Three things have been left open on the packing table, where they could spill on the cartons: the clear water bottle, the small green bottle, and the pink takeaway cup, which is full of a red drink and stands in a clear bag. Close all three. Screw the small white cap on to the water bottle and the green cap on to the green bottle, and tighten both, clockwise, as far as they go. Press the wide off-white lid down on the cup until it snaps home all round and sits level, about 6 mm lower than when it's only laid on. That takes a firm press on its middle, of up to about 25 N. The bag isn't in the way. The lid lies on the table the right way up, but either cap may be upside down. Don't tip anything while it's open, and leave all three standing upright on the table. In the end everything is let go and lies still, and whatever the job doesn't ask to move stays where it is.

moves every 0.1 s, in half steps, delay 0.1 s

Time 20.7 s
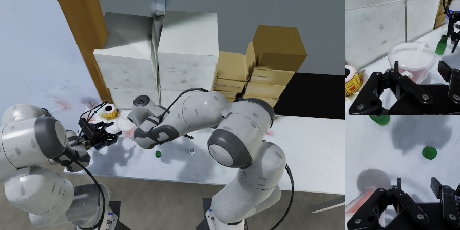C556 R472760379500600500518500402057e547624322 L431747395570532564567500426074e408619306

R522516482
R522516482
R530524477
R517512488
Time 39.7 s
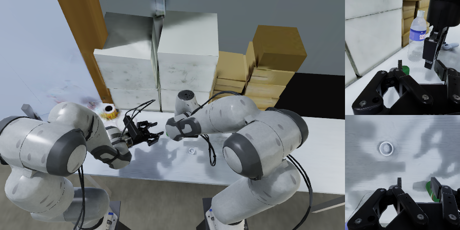C556 R516761390500600499400500503056e558619311 L488741391584524549551498414061e421619307

R539526464 L499434492507536483500
R539524466502496500500 L493448493507536483500
R536516471 L501460488505534486500
R530512475500496500500 L497466494503528488500
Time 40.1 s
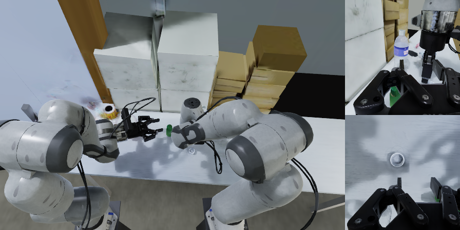C556 R523766383500600499400500500056e559618309 L489729389595512528528498404057e418619307

R524510480 L495470494503522490500
R513506489 L499482492501514494500
R511504491 L498488496502510496500
R511502491502498500500 L499486494502510496500
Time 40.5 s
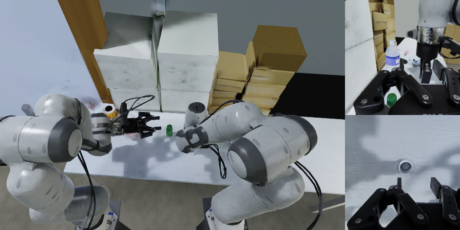C556 R527768380500600499400500499056e560618307 L488724388599506515516498401057e416620312

R513504489 L499482494501512494500
R513504491 L496488496500512496500
R511504491500498498500 L498488496502512496500
R513504491 L498486498502510496500
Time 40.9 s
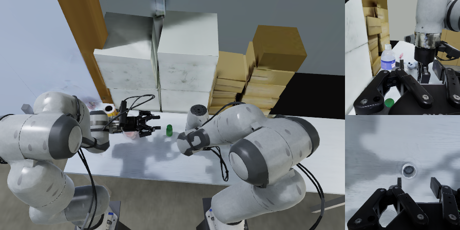C556 R529769377500600500400500498056e561618306 L488721387600502507507500400057e415621314

R511502491 L498486496502508496500
R508500495 L498494496
hold
hold
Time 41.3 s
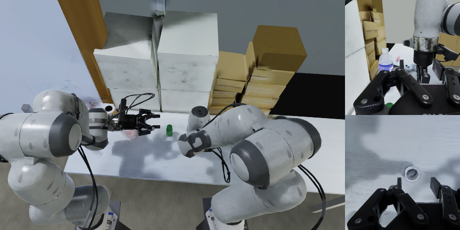C556 R530769376501600500400501498056e561618305 L488719387600500504504500400057e415621315

hold
hold
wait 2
R502520502
R502536502
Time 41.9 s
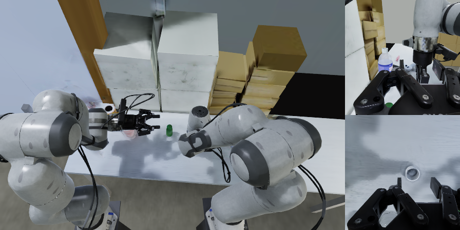C556 R531769376501600500400501498056e561618307 L488719387600500504504500400057e415621315

R502546502
R498530504
R498518504
R498516502
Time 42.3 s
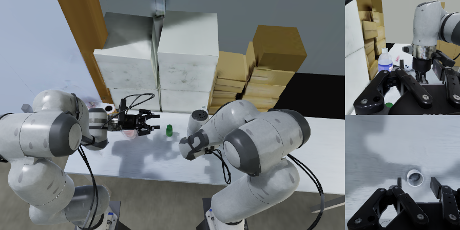C556 R531776376501600500400501497056e559619314 L488719387600500504504500400057e415621315

R500520500
R498518502
R498516504
R500516502
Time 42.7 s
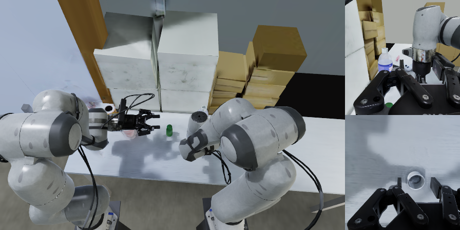C556 R531779376501600500400501497056e558620317 L488719387600500504504500400057e415621315

R500516502
R500510502500500502460
R498504502500500502460
R498502502500500500460
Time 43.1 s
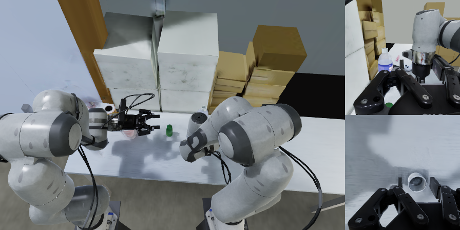C556 R531781376500600500400500497048e557621320 L488719387600500504504500400057e415621315

R498502500500500500460
R498502500500500500465
R500502500500500500469
R500502500500500500469
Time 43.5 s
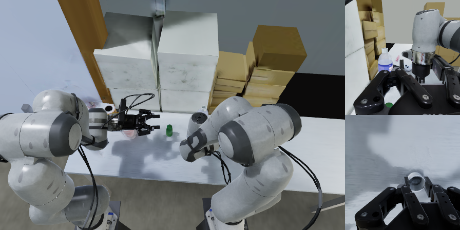C556 R531781377500600500400500497031e557621319 L488719387600500504504500400057e415621315

R500502500500500500469
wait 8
R500472500 L506500499
R500442500 L510500499
R500426498 L512500501
R496432498499500516490 L512500503
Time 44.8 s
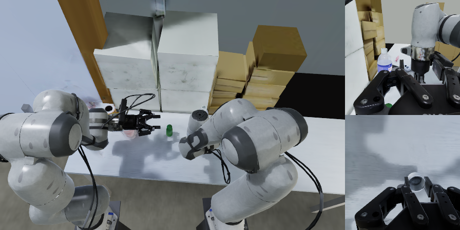C556 R531775377500600500400500497031e559619313 L489719386600500503503500400057e415621315

R490448503499500532490 L514502503
R489446507498498542490 L516502501
R486440505498498542490 L518502502
R483438508498498542490 L516502503
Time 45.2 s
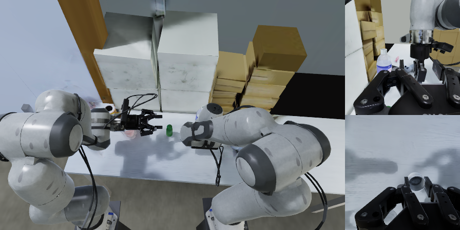C556 R529761379476597500403476497031e566617300 L491719386600500503503500400057e416621315

R485444509498498540490 L516502503
R485448509498498540490 L516502503
R485450509500500540490 L516500503
R485454507500500542490 L516502503
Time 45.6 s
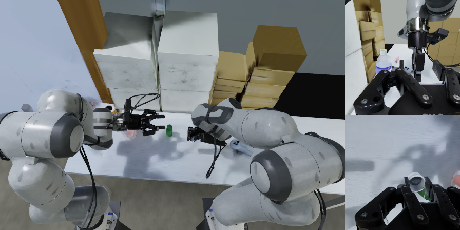C556 R526751381449586498414449498031e573617294 L494719386600500503503500400057e416621315

R485456507500498540490 L516502503
R485460511500498540490 L516502503
R485464513500500540490 L518502502
R485466511500500540490 L516502503
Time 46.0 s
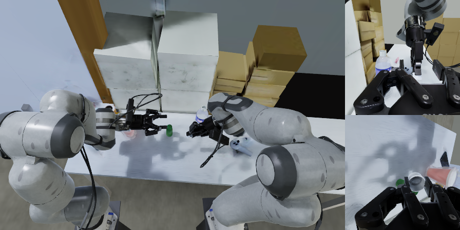C556 R524743382430571498429430498031e576617295 L497719386600500503503500400057e417621316

R487464511500498540490 L516502503
R487458511500498540490 L516502503
R487458511500500542490 L516502501
R487458511500500540490 L516502501
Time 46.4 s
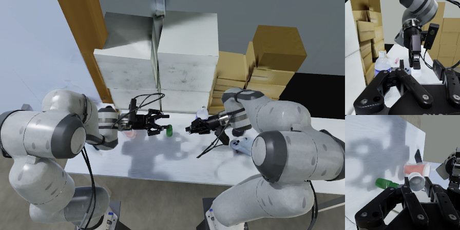C556 R521736385412548497452412499031e575618303 L500719387600500503503500400057e418621316

R489454511500500540490 L516502503
R491456513499498536490 L516502503
R493462509501498532490 L514502503500500500500
R493470507500500526490 L510502501
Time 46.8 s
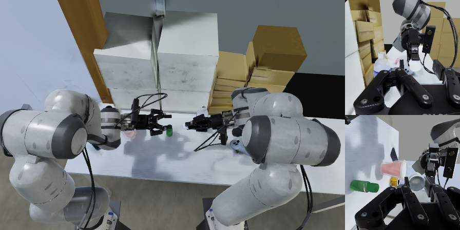C556 R519727387403523497477403500031e572619313 L502719387600500503503500400057e418621316

R494480505499500514490 L506502501
R498482504501500512490 L506502501
R498478504501500512490 L506502501
R496480502499500516490 L508502501
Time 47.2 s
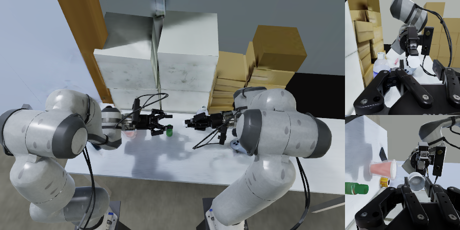C556 R518723388401511497489401500031e570620319 L503719387600500503503500400057e419622317

R496484502501500514490 L508502501
R496480504501500514490 L508502501
R498480504501500514490 L506502501
R498484502501500510490 L506502501
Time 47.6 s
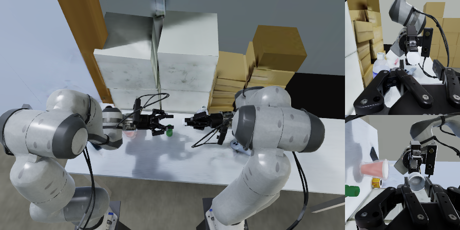C556 R517720388400503497497400500031e568622322 L504719387600500503503500400057e419622317

R498494500 L504502502
R498496500 L504502502
R500494500
R500494500
R500494500
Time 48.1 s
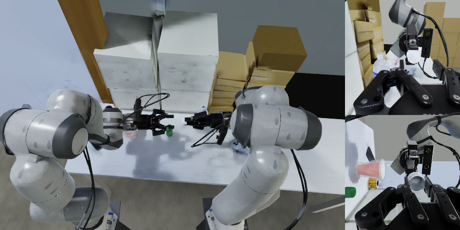C556 R517720389400500497500400500031e568622324 L505719387600500503503500400057e419622317

R500496500
hold
L518500502
L534502503
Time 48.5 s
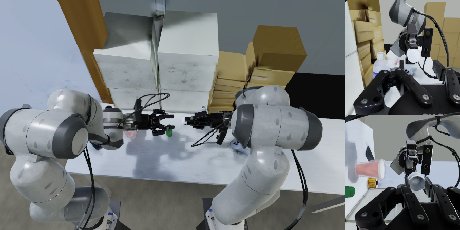C556 R517719389400500497500400500031e568622324 L505719387600500503503500400057e419622317

L534502503
L524502504
L516500505
L522500502
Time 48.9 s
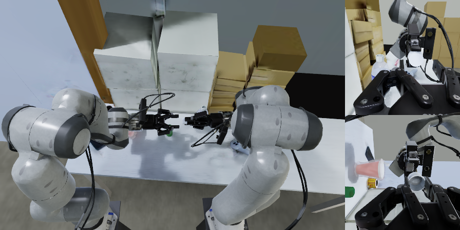C556 R517719389400500497500400500031e568622324 L511719387600500503503500400057e421622318

L516500501
L510500501
L510500501
L514500501
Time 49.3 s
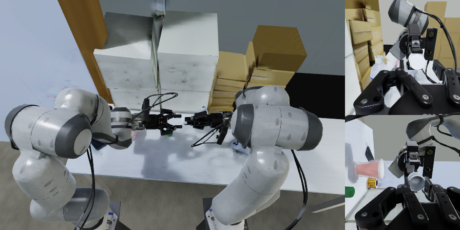C556 R517719389400500497500400500031e568622324 L515719388600500503503500400057e421623319

L516500501
L512500501
L506500501500500500460
L500500502500500500460
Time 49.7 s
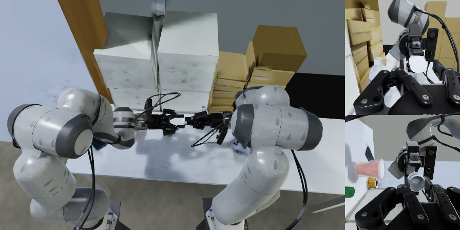C556 R517719389400500497500400500031e568622324 L517719388600500503503500400055e422623320

L498500500500500500460
L498500500500500500460
L498500500500500500464
L498500500500500500468
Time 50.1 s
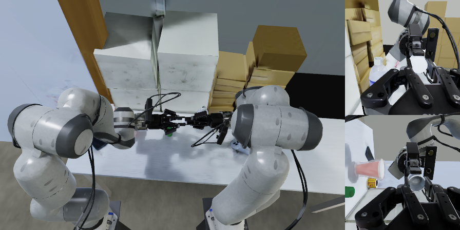C556 R517719389400500497500400500031e568622324 L517719388600500503503500400032e422623320

L498500500500500500468
L498500500500500500468
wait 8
R502500500500500500524
R502500500500500500524
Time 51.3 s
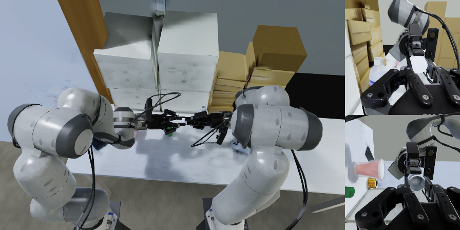C556 R517719389400500497500400500031e568622324 L517719388600500503503500400032e422623320

R502500500500500500524
R502500498500500500517 L504498498
R502500498500498498509 L506498495
R504500500
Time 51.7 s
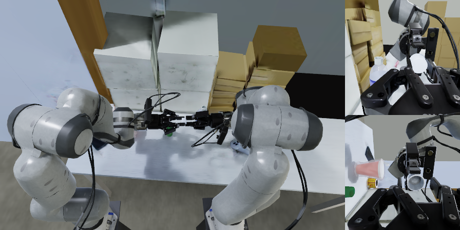C556 R517719388400500496500400500055e568622324 L517720388600500503503500400032e422623320

R524500502 L472500501
R541500504 L444500499
R554500503 L469496515498500502490
R551500504 L519492532499500506490
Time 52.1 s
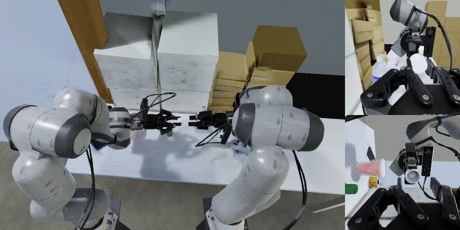C556 R523719389400501497499400500055e569622324 L511720388600501504504500400032e421623319

R530504501486506501500 L560494543499502510490
R516506503470514503500 L552498544497500510490
R510506503464518503505 L533502533496496518490
R510504505466518501505 L530502523495496531490
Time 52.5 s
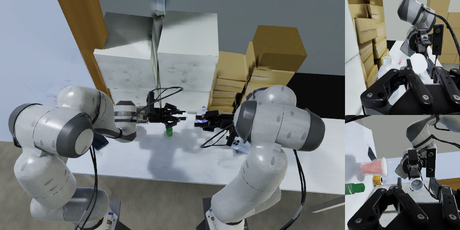C556 R529720389400499502501401514055e571623325 L518718396600508504504499400032e423623320

R513502507466518501506 L533498515493496537490
R510502505466518501500 L532496519493496535490
R510504503466518501500 L528504522493496533490
R510504505466516499500 L530504521493496535490
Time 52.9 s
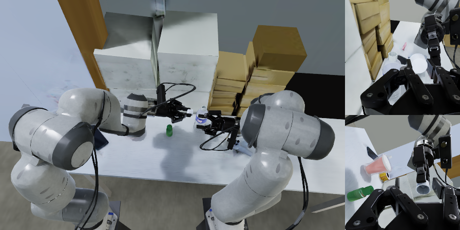C556 R532721390401501516506409542062e574620318 L525718401594534507509496400032e426621314

R510506505466516499505 L532500521495496535490
R513504507466518501505 L532500519495496535490
R513506507466518501506 L524502516493496535490
R512506505466518501500 L518506517493496535490
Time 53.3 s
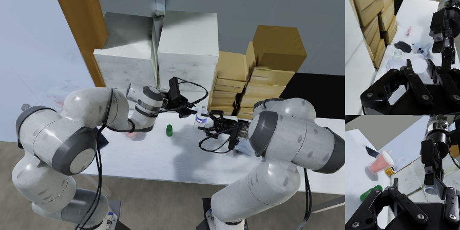C556 R534722391403505526512421560067e576619311 L531718404584554508512495401032e428621313

R513508507466516501505 L513502513493496535490
R515510509466518501500 L513504513493496535490
R519516512466516499508 L513504513493496537490
R521516514466516499500 L513504515493496537490
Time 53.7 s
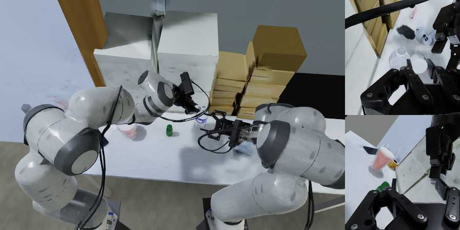C556 R538725392407512535521438576073e579618303 L534718406568573507517494402032e431622314

R524518518466516499508 L511504515493494537490
R524522518466516499500 L511502513493494535490
R522524520464516499508 L509502513493496535490
R522526524464516501500 L511502513493496537490
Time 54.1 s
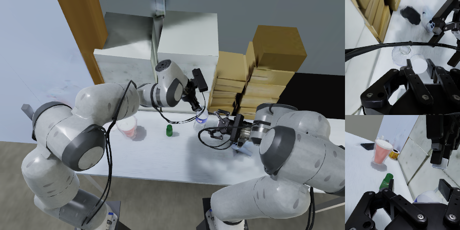C556 R543729395412522541530460586081e579618300 L536718408548588506521495402032e434625318

R525532532468514503505 L512502517495496537490
R527540536470512505500 L513502515495494537490
R523544538474510504500 L511502513495494533490
R517536537480508506500 L509500513494496527490
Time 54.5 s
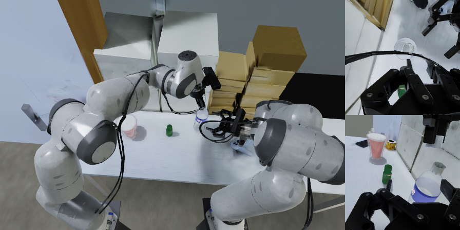C556 R548736401415530544540481590087e577618307 L538719410525597503526497403032e440629324

R515528529484506505500 L507500511496498520490
R510516517492504503500 L503502508497498512490
R507512515494502503500 L503500506499498512490
R507512513492504503500 L503500506499498512490
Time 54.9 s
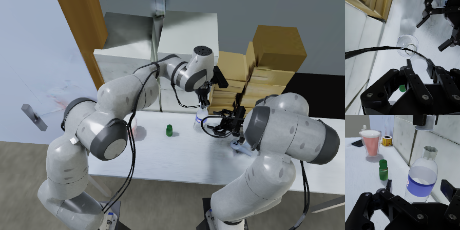C556 R551741405416532544543491590087e574620318 L540718411512599501528497404032e446634329

R507518515492502503500 L505500506499498512490
R505514516494502503500 L507502505499500508490
R505510514494502503500 L501504506499500508490
R507510511494504503500 L501500506499498508490e526514500
